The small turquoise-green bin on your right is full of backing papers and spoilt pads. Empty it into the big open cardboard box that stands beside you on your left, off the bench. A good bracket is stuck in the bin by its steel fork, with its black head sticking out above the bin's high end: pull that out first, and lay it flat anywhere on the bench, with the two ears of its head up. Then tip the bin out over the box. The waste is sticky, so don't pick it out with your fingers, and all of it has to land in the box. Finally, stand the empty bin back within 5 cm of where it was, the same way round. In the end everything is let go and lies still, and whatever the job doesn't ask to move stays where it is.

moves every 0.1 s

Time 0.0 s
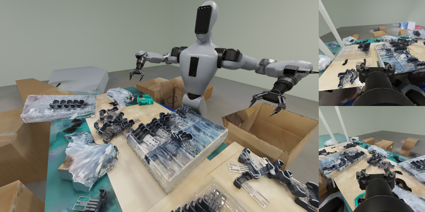C530 R447583499483558420402499520090e530555614 L622582373429557460452501588090e705552488

R502503505501500503500
R505507510503500506500
R512515522506500513479e543482505
R517520531508500520480e564481502
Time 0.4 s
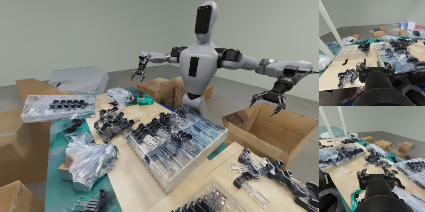C530 R448586504476559422403487520084e538553615 L622582373429557460452501588090e705552488

R524529540510500524466
R527532541511499526477
R528536541511500525474
R527537540510500525484
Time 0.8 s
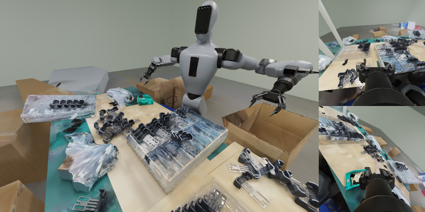C530 R458601524451556434419443512043e577548606 L622582373429557460452501588090e705552488

R524535536508501522478e564479465
R521532531506501519485e527441489
R518526524505500511491
R515521517504500505500
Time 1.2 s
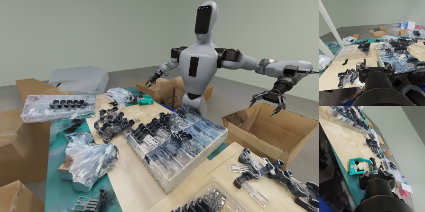C530 R465611535437547438436423506025e591536599 L622582373429557460452501588090e705552488

R504508508502501503500e498486502
R503505503e496489503
hold
hold
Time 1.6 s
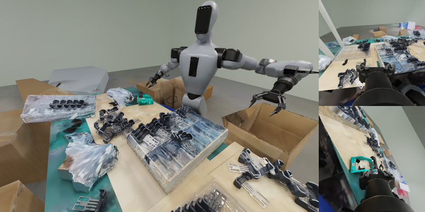C530 R466613537436548439437422505025e591534599 L622582373429557460452501588090e705552488

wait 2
R500500498499498503500
R500501496499495506500
R500503491499490513500e488511508
R499504487499485519500e484521510
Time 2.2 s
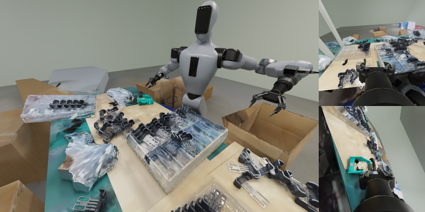C530 R466612534436539434447415501025e589536600 L622582373429557460452501588090e705552488

R501509483499481522500
R497508482498481525500
R489509480498485520500e470542509
R482510479499489515500e457524518
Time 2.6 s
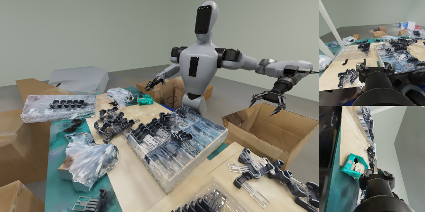C530 R464615524448517416481402492025e580556602 L622582373429557460452501588090e705552488

R483512476500492509500
R482512477499496504500
R485507479e468502513
R489505482e467490516
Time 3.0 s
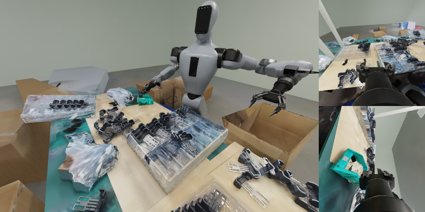C530 R457619516452513413488401491025e566562607 L622582373429557460452501588090e705552488

R497505488
R499502492
R498500496e488491506
R499499498e489490506
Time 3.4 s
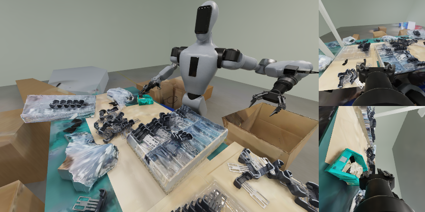C530 R456619513452514413488401491025e561559610 L622582373429557460452501588090e705552488

R502501500
hold
hold
hold
R500500500500500500476
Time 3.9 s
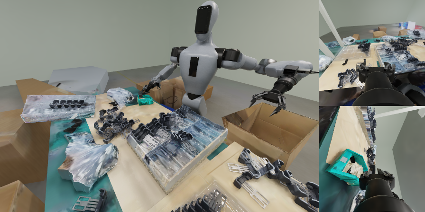C530 R456619513453514413488401491020e560558610 L622582373429557460452501588090e705552488

R500500500500500500476
R500500500500500500487
hold
hold
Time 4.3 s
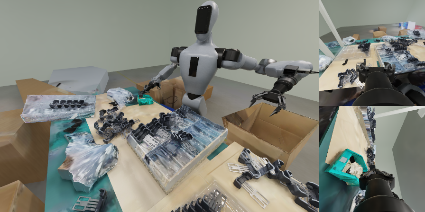C530 R456619513453514413488401491005e560558611 L622582373429557460452501588090e705552488

hold
R500497500
R499493500
R498481499e492478508
R498471499e490469510
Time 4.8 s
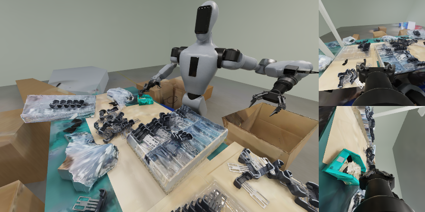C530 R455615513452514413487401491005e559553612 L622582373429557460452501588090e705552488

R499464497
R498460498
R497461497
R498466498e496468504
